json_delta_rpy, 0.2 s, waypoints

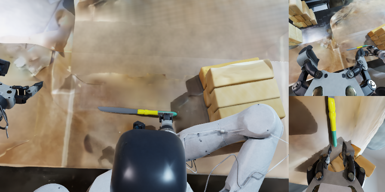R 342 -72 73, 62 4 -79, 79 -1 62, 33. L 355 354 507, 80 -20 -57, -25 -97 -1, 120. Camera 68 -7 1458, 25 1 -97, 5 -100 0

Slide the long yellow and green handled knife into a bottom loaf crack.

{"right": {"position": {"x": 1.5, "y": 0.8, "z": -3.8}, "rotation": {"roll": -0.1, "pitch": -0.1, "yaw": 0.0}}}
